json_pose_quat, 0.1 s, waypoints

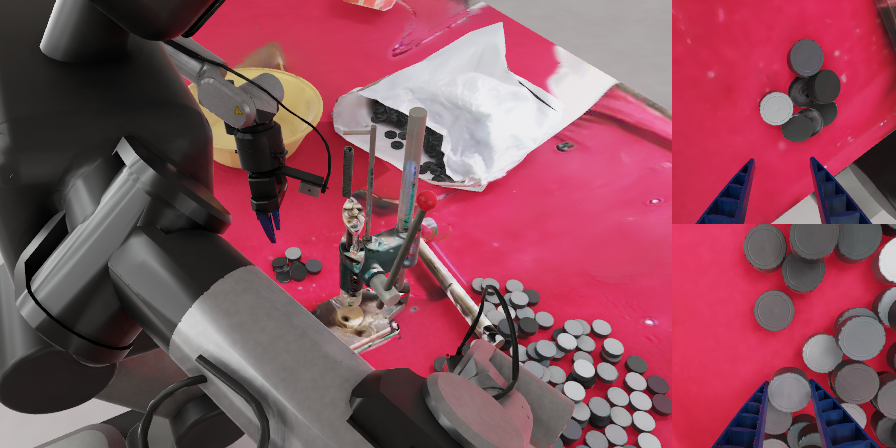R 313 -332 35, 2 18 -98, 91 -41 -6, 33. L 244 201 69, 1 -26 -97, -52 -83 21, 44. Camera 5 -554 863, 32 63 -70, 89 -45 0
{"right": {"position": [0.313, -0.332, 0.035], "rotation": [0.069, -0.836, -0.541, -0.055], "gripper": 0.033}, "left": {"position": [0.244, 0.201, 0.069], "rotation": [0.123, 0.955, -0.269, 0.039], "gripper": 0.044}}

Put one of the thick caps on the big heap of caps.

{"right": {"position": [0.311, -0.330, 0.017], "rotation": [0.072, -0.839, -0.537, -0.053], "gripper": 0.047}, "left": {"position": [0.236, 0.180, 0.059], "rotation": [0.131, 0.955, -0.264, 0.036]}}
